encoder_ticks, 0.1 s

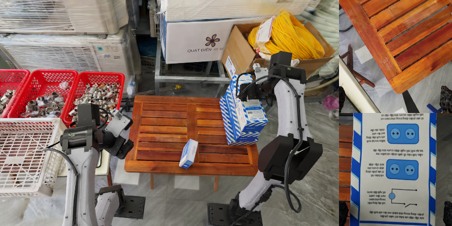R joints -9 106 109 -69 -7 -15, 430 -277 229, 40 6 -91, 12 -99 -1, 93. L joints 15 55 59 -73 21 40, 199 222 205, 41 -25 -87, -50 -86 1, 93. Camera -81 39 867, 53 2 -85, 8 -100 2
1940,3260,3284,1262,1965,1876,93,2214,2670,2718,1218,2283,2507,93

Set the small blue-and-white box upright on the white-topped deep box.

1938,3292,3406,1183,1975,1877,94,2214,2670,2718,1218,2283,2507,94
